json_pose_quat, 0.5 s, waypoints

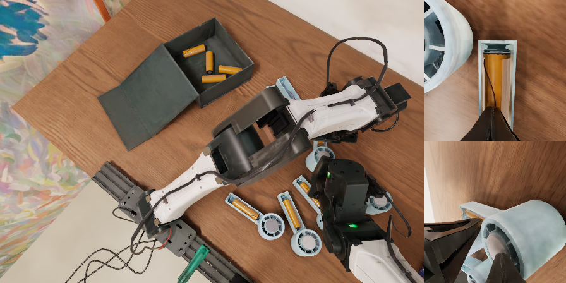R 356 7 69, 72 27 -64, -60 -22 -77, 0. L 431 47 45, 18 9 -98, 48 -88 1, 0. Camera 57 118 704, 26 21 -94, 61 -79 -1
{"right": {"position": [0.356, 0.007, 0.069], "rotation": [0.350, -0.745, 0.515, -0.239], "gripper": 0.000}, "left": {"position": [0.431, 0.047, 0.045], "rotation": [0.019, -0.964, -0.247, -0.099], "gripper": 0.000}}

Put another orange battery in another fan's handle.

{"right": {"position": [0.398, 0.038, 0.124], "rotation": [0.352, -0.819, 0.396, -0.221]}, "left": {"position": [0.443, 0.109, 0.132], "rotation": [0.017, -0.962, -0.255, -0.098], "gripper": 0.015}}
